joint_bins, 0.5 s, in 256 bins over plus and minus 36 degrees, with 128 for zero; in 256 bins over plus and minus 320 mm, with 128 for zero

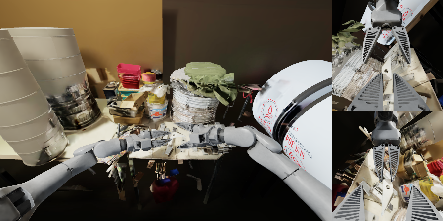R joints -40 -42 -21 -106 -24 10 44, 595 -35 167, 53 69 -50, 60 11 79, 119. L joints 27 42 41 -73 12 -40 -19, 604 12 149, 48 -85 -22, -58 -12 -81, 26. Base. Camera 52 27 670, 84 0 -54, 1 -100 1

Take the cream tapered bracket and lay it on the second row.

135 125 123 135 126 136 127 254 128 128 128 128 128 128 128 0 128 128 128
